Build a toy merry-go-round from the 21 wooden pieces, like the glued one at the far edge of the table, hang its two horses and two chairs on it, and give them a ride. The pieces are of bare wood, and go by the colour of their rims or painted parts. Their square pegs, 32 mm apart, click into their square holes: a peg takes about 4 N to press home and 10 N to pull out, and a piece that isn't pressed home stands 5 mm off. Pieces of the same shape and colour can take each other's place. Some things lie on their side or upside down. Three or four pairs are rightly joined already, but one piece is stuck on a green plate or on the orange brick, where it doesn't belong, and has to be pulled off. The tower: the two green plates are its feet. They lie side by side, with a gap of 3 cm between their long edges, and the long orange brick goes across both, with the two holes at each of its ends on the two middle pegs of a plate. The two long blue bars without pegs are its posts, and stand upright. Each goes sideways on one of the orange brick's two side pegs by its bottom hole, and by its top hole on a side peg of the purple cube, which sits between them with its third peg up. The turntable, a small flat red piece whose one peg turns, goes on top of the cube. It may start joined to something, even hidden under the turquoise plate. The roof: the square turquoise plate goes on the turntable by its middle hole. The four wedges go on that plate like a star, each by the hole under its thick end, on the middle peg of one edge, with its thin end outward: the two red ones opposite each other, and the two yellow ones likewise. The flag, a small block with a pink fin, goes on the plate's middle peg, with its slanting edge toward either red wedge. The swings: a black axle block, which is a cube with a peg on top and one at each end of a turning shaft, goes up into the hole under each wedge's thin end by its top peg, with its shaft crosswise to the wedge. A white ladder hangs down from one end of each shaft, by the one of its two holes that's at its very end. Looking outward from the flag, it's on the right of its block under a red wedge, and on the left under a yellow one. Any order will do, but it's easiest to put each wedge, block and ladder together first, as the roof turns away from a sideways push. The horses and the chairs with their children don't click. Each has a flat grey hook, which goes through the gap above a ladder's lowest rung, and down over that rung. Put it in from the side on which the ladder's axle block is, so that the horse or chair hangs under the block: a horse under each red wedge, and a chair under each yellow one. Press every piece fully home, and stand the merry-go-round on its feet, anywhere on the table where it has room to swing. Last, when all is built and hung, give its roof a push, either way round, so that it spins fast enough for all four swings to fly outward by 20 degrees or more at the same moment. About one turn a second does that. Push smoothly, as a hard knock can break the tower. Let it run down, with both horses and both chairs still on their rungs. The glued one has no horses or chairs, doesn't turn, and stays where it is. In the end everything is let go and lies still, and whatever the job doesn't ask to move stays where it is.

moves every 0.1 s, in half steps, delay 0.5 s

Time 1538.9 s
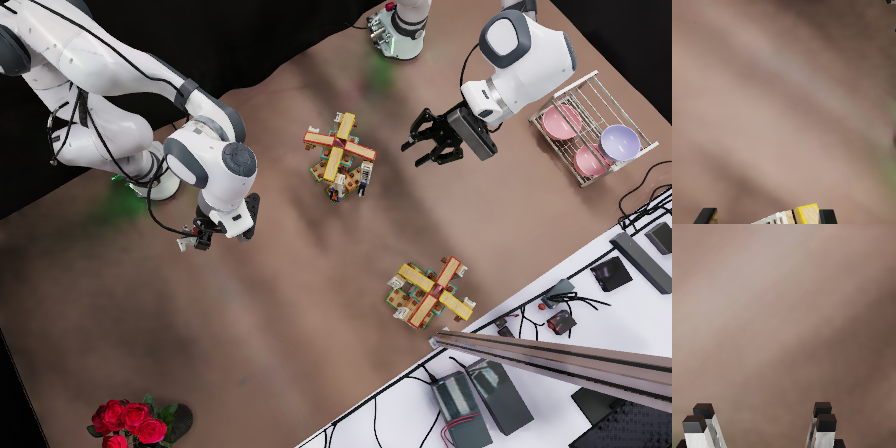C577 R409747300453585476497471404060e348666388 L538714340431567473431449551048e573668478

R499478516496484506490
R496480513496486506490
R490484512498490505490
R487486509498492505490
R484486508498494505490
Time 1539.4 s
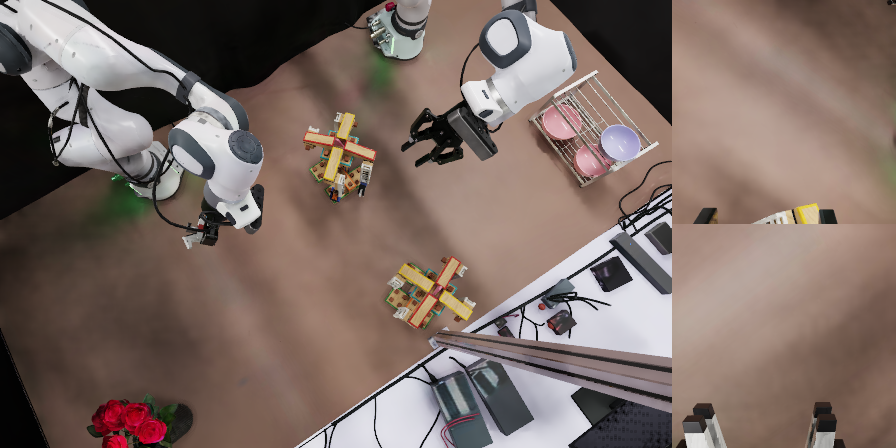C577 R412745302454584471504470405060e347666388 L538714340431567473431449551048e573668478

R483486506498494505490
R484486508498494505490
R484488508498496505490
R485490505
R487494502
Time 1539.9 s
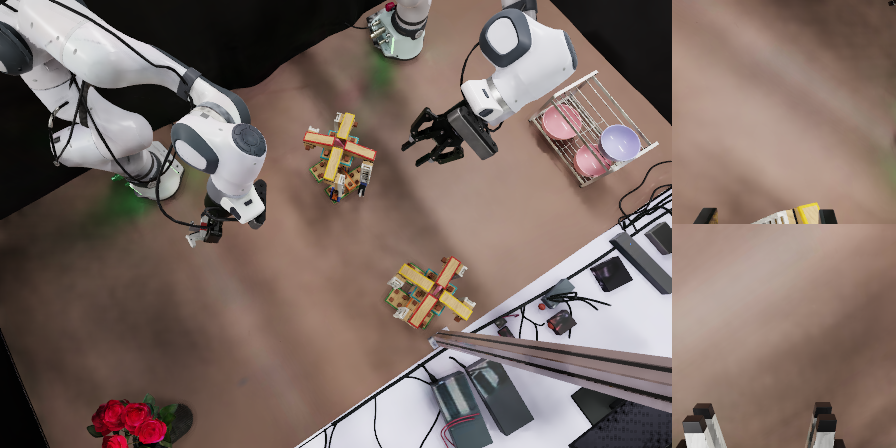C577 R414744303454583469508469405060e347667389 L538713340431567473430450551048e573668479

R491500500
R493506499
R498508501
R503508501
R505506502
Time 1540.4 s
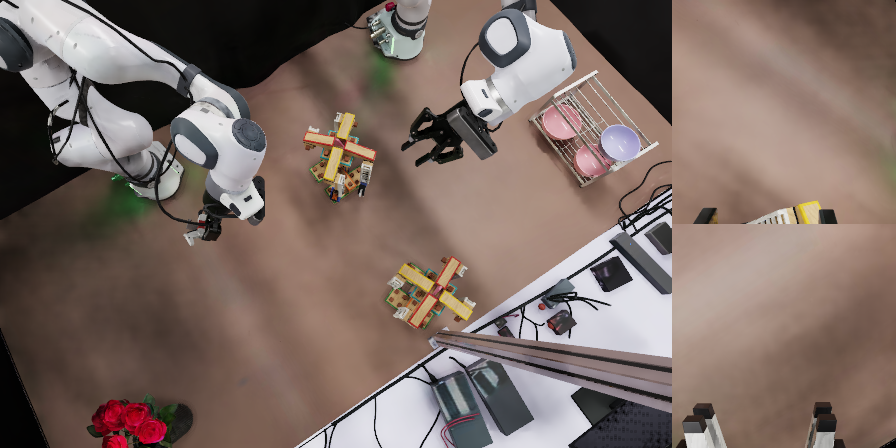C577 R413742304453582467511469406060e347667391 L538714341431567473430450551048e573668479

R508504503
R508504503
R508504503
R508504503
R505502502
